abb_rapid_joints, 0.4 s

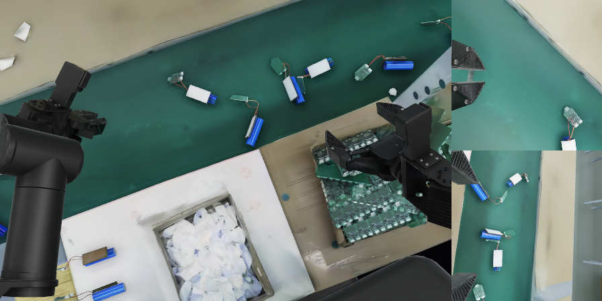R joints 26 -22 -16 -159 -57 71 -28, 368 -213 211, 79 16 -60, 17 -98 -3, 108. L joints -46 34 -44 -74 2 55 -54, 576 262 55, 27 -31 -91, -76 -65 0, 17. Camera 192 94 1030, 22 -8 -97, -33 -94 0
T_ROB_R: MoveAbsJ [26.3,-21.6,-16.4,-158.7,-57.2,71.2,-27.5], vmax, fine, tool0;
T_ROB_R: g_MoveTo 108.0;
T_ROB_L: MoveAbsJ [-46.4,34.5,-43.8,-73.9,1.7,55.2,-53.5], vmax, fine, tool0;
T_ROB_L: g_MoveTo 17.4;

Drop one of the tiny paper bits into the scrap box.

T_ROB_L: MoveAbsJ [-37.9,42.4,-40.4,-95.9,4.5,62.5,-53.0], vmax, fine, tool0;
T_ROB_L: g_MoveTo 11.1;
